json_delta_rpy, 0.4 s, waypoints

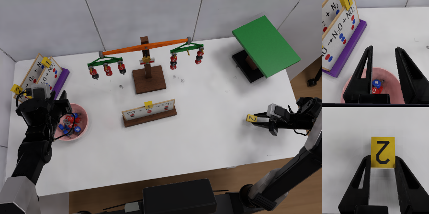R 277 -393 40, 33 68 -65, 89 -45 -1, 28. L 426 312 207, 87 -4 -50, -5 -100 0, 32. Camera 84 16 944, 32 -5 -95, -15 -99 0

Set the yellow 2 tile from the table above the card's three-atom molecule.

{"right": {"position": {"x": 0.5, "y": -0.2, "z": 8.2}, "rotation": {"roll": -0.3, "pitch": -0.5, "yaw": 0.1}, "grip": 0.00}, "left": {"position": {"x": 29.3, "y": 92.1, "z": 0.3}, "rotation": {"roll": 0.2, "pitch": 0.2, "yaw": 34.5}}}
